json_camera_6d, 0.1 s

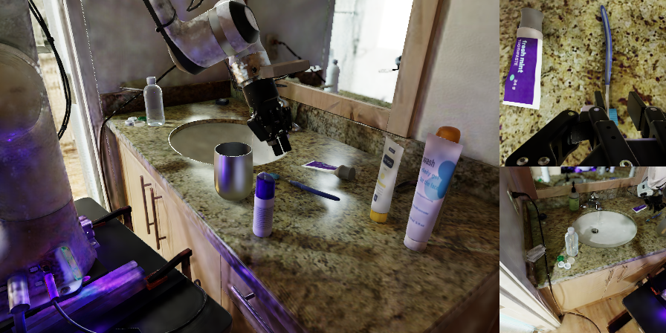R 76 -42 773, 36 93 8, -66 32 -68, 31. Camera 379, 1 -90 -44
{"arm": {"position": [0.076, -0.042, 0.773], "rotation": [0.658, -0.194, -0.728, -0.660, 0.318, -0.681], "gripper": 0.031}}

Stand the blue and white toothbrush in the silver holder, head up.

{"arm": {"position": [0.077, -0.041, 0.774], "rotation": [0.657, -0.194, -0.729, -0.661, 0.316, -0.680], "gripper": 0.030}}
